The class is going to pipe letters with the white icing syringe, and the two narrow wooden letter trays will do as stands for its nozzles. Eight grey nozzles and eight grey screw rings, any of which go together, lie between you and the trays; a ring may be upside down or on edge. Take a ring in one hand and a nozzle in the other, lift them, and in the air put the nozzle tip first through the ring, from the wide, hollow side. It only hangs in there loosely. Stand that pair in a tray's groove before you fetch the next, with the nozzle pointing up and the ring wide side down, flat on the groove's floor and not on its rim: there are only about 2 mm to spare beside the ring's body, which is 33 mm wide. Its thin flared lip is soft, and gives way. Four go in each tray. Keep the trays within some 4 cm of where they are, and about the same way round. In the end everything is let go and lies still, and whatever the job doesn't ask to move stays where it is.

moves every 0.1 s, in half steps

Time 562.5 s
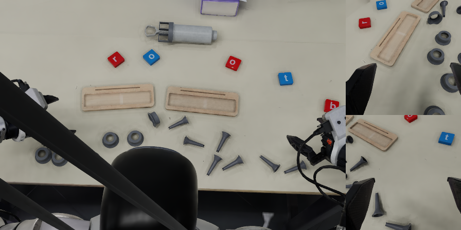C567 R573716332451556566585513551083e576693258 L445715341573553542548502412083e420695272

R488518483491494491460 L483518486495500509460
R477534468482490480460 L465536471490502517460
R468544459475486472464 L452544464486502525475
R466540461475484470483 L451540467489502527493
R470538463473484470494 L455538470487502527500
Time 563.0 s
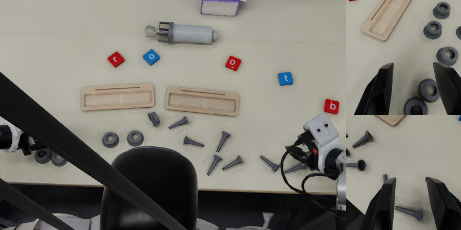C567 R568723325456572553582508557034e576691255 L438723334566566536547500412044e418692268

R475536466475486472500 L459534474489502527500
R484526475482490482500 L472524483492502519500e489474493
R488522479482492484500 L478522482492502519500e489472495
R492520481482492482500 L481518486492502517500
R490520481482492480500 L485518485491502515500
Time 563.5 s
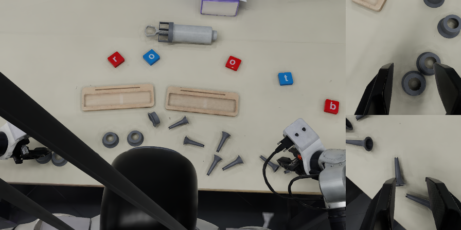C567 R564728320463585538577505563034e578688257 L433728330556577529545501411044e416688267

R492518483484492481500 L483516488491500515500
R494516484484492483500 L483516488489500515500
R497514488484492483500 L483514490492500517500
R497512488487494485500 L485512489491500515500
R499514486482492480500 L485512491490500519500
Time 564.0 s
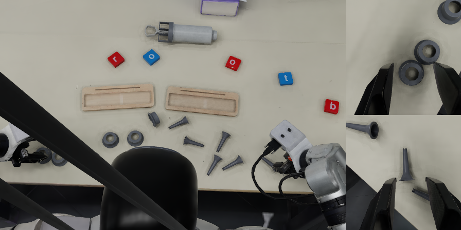C567 R561731318472592526573503568034e579685261 L430731328549584524545499411044e416686267

R498514484477490474500 L483512492486500523500
R503510490482492480500 L487510493490502519500
R505514485487498489500 L489506495495500511500
R507510489494502497500 L494504499
R506502499 L494500501
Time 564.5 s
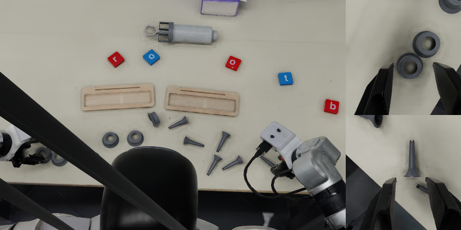C567 R561733316479596516570503571034e579682265 L429732326542589519544498410044e415684268

R506500501 L494500501
R506500501 L494500501
R504500502 L494500501
L496500500
hold
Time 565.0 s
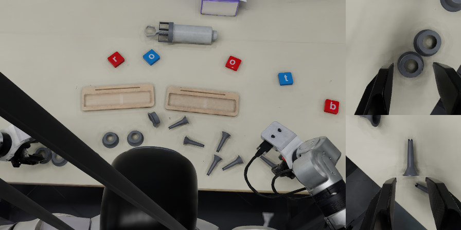C567 R561733316480597517571502570034e579682265 L429732327541589519544499410044e415684269

hold
hold
R500510502 L498510500
R500520502502498500500 L498520500
R500524502 L500524500
R500522500 L502524500
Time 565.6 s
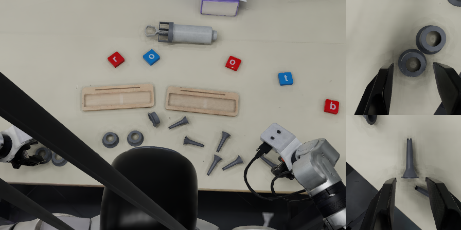C567 R562736316480597517571502571034e579684265 L428735327540590519545499411044e416685269

R498520500 L502520500
R498520498 L504520500
R498520498 L504518500
R498518498 L504518500
R498512498 L504512500
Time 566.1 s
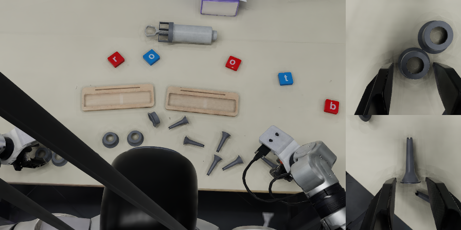C567 R562739316481597517571501571034e579686265 L428738327540590519545499411044e416687269

R498506498 L506506501
R498504498 L506502501
R498504498 L506502499
R498502498 L506502499
L506504499
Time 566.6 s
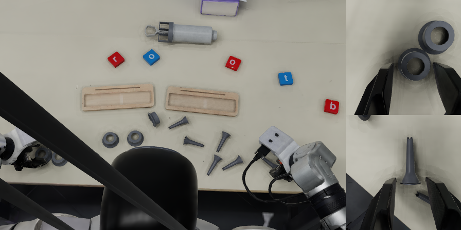C567 R562740316480597517570502571034e579686265 L428739327540590519545499411044e416687269

L504502500
hold
hold
hold
R498500500500498500476 L500500500500500500477
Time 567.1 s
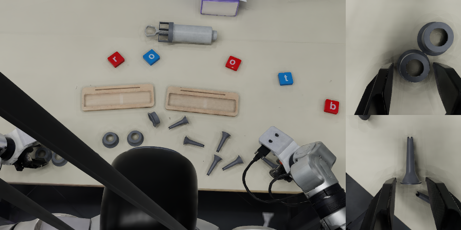C567 R562740316480597517570502571028e579686265 L428739327541589519544499410039e416687269

R500500500500498500476 L500500500500500500477
R500500500500498500487 L500500500500500500487
R500500498500500500490 L500500500500500500490
R502500498500500498490 L500500500500500500490
R502500500500500498490 L500500500500500500490
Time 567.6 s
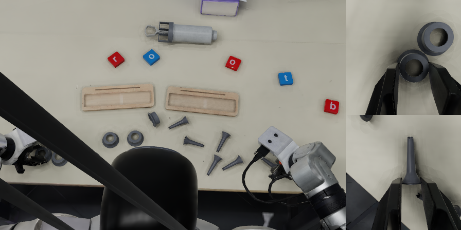C567 R561740316480596517570502572021e579686265 L428739327541589519544499410032e416687269

R488474501502500502490 L506478501
R473446507505502506490 L512456501
R443444514513500515490 L522448504500504496490
R425458517520500522490 L533452507499506490490
R423474517520498524490 L535462507497506488490
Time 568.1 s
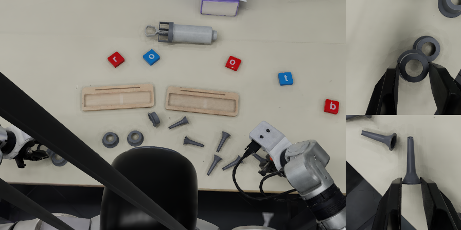C567 R552732318472593524570503572021e578688266 L432731328543589518542498409032e416684270

R425476517520500522490 L541466504497508486490
R423480517522500522490 L549468505497510486490
R421480518522498522490 L551472503495510486490
R423480517522498522490 L553472503495510486490
R421480518522498524490 L554472501494510484490e500482524
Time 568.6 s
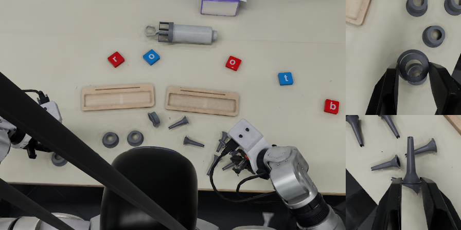C567 R537729321458583536569503572021e573698267 L441725330551585514535494407032e416684274

R427482515520498522490e474534505 L550472501494510484490e500482522
R425480515522498522490e474530501 L554474501492510485490
R417480514523496526490 L559472502492510483490
R423482512520494524490 L552476501493510487490
R423484510522494524490 L554476499492510485490
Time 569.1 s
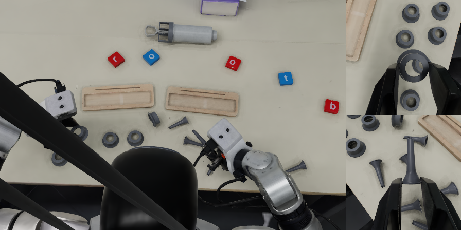C567 R520725325444566550569504573021e565707266 L454718332562579506525488404032e417682281

R417482510525494526490 L559472502492512485490
R429484509522496522490 L550476501493510487490e507492527
R429482509524496524490 L552476501493510487490e509490529
R421482510525496528490 L558472500492510483490
R434484506520496522490e485510489 L546478502492508485490
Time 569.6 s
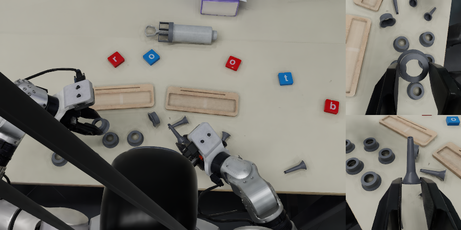C567 R507722328434548558568504573021e559712263 L465712334569572500516484402032e419682287

R436482506522494524490e485508489 L548478501491510489490
R428480505525494530490 L557470505489512491490
R440480504521494526490 L547476504491510493490
R452480501520494522490 L538482502488508499490
R460478498520494522490 L539482504488510501490e524474540
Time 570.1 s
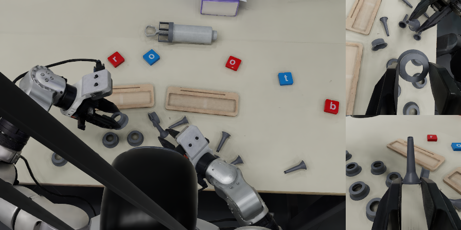C567 R497720331428526564567503574021e555714260 L477706335573567489505478403032e425682296

R460478498520496524490 L543476506488510503490e528468543
R468480497514494519490 L524492498488506501490
R475482494512494517490 L522494498488504501490
R479480494512494515490 L524488500492506501490
R481480494512496515490 L526484501494506501490
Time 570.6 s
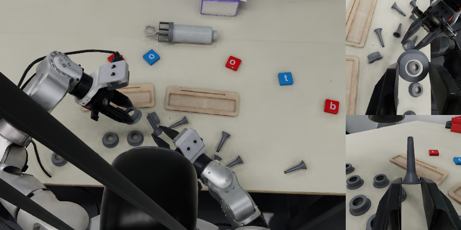C567 R494718332425513565566502575021e552716258 L484703336571567480500472404032e429678303

R481480494510496515490 L518490502494504501490
R483482492507496513490 L515490505e509476513
R483482492507496513490 L515488505496502500490e509472511
R483484492507494513490 L518488500496504498490
R481484494507494513490 L520492498494504499490
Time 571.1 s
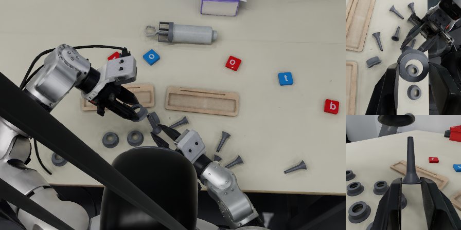C567 R494716332425506566566502575021e551716258 L486702336570568477499470405032e432674305

R483484494505496510490 L514492499
R483484492505496508490 L508490499
R485486491503496506490 L506492499
R485486491503496508490 L506492499
R485488491501496506490 L506492499
